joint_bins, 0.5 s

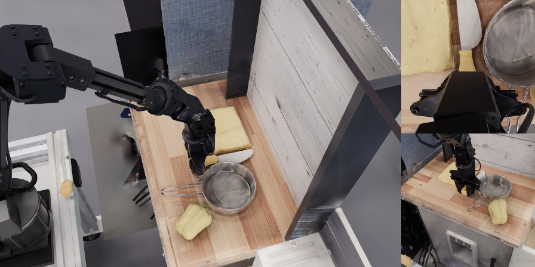R joints 9 21 23 1 44 13, 314 50 16, 2 0 -100, -7 -100 0, 26. Camera 222 -333 673, 15 56 -82, 97 -26 0

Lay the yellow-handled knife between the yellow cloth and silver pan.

128 128 127 129 130 127 188
